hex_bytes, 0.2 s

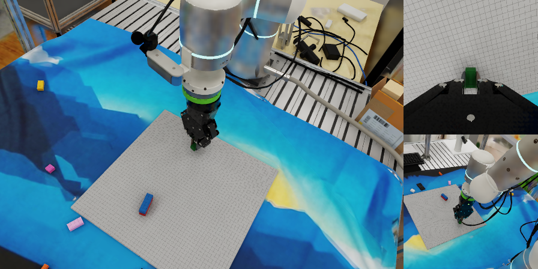R 55 653 466, 1 100 0, -68 0 73, 15. Camera 689, 8 79 60, 99 -10 0

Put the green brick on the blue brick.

8037FC7ED800800800F4F
